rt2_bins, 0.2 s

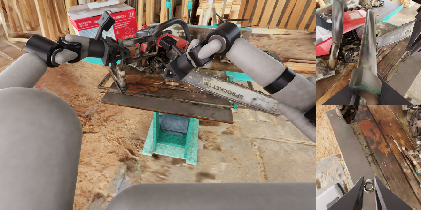R 559 28 153, 40 54 -74, 80 -60 0, 15. L 597 177 231, 51 -77 -38, -86 -50 -12, 17. Base. Camera 65 59 496, 70 1 -71, 0 -100 -1

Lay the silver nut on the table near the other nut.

0 132 105 141 129 125 119 229 121 117 124 138 137 114 255 128 128 128
